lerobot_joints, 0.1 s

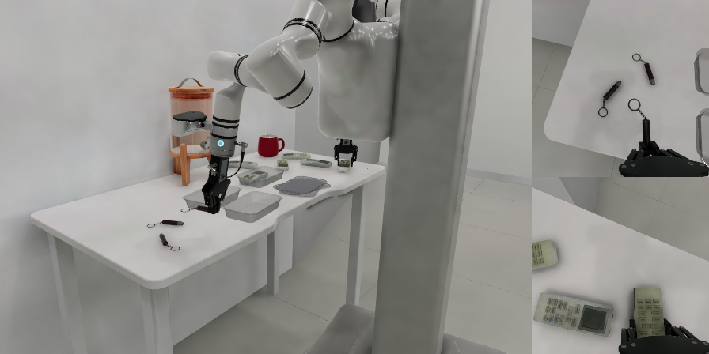R joints 2 74 -114 -88 54 68 84, 208 -443 28, 3 -8 -100, -94 -33 0, 43. L joints 8 -85 107 122 -39 -85 -38, 207 332 83, 17 2 -98, 16 -99 1, 11. Camera -394 1014 425, 53 -80 -28, -83 -56 0
{"right_j1.pos": 1.8, "right_j2.pos": 73.8, "right_j3.pos": -114.2, "right_j4.pos": -88.2, "right_j5.pos": 53.5, "right_j6.pos": 68.3, "right_j7.pos": 84.3, "right_grip.pos": 70, "left_j1.pos": 8.0, "left_j2.pos": -85.1, "left_j3.pos": 106.6, "left_j4.pos": 121.6, "left_j5.pos": -38.6, "left_j6.pos": -85.5, "left_j7.pos": -37.7, "left_grip.pos": 18}

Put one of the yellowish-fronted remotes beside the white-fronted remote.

{"right_j1.pos": 1.8, "right_j2.pos": 68.5, "right_j3.pos": -111.5, "right_j4.pos": -95.4, "right_j5.pos": 57.4, "right_j6.pos": 73.1, "right_j7.pos": 84.6, "right_grip.pos": 49, "left_j1.pos": 8.0, "left_j2.pos": -85.1, "left_j3.pos": 106.6, "left_j4.pos": 121.6, "left_j5.pos": -38.6, "left_j6.pos": -85.5, "left_j7.pos": -37.7, "left_grip.pos": 0}
